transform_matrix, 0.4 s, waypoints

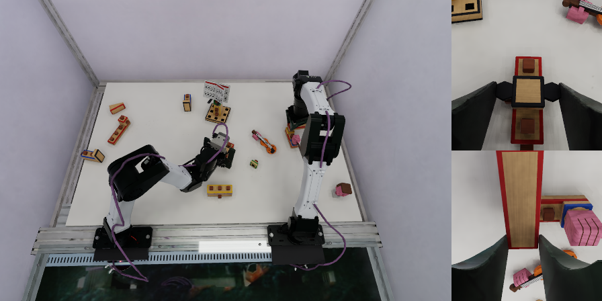R 444 -349 67, 3 -25 -97, -99 -16 1, 31. L 336 -62 49, 84 -47 -26, -49 -87 0, 63. Camera -154 -36 928, 48 -3 -88, -2 -100 2
right matrix: 0.158 -0.987 0.032 0.444 -0.955 -0.161 -0.248 -0.349 0.250 0.009 -0.968 0.067; gripper: 0.031
left matrix: 0.230 -0.488 0.842 0.336 -0.127 -0.873 -0.471 -0.062 0.965 0.001 -0.263 0.049; gripper: 0.063

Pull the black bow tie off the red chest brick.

right matrix: 0.162 -0.986 0.039 0.445 -0.955 -0.166 -0.246 -0.349 0.249 0.002 -0.968 0.061; gripper: 0.000
left gripper: 0.022
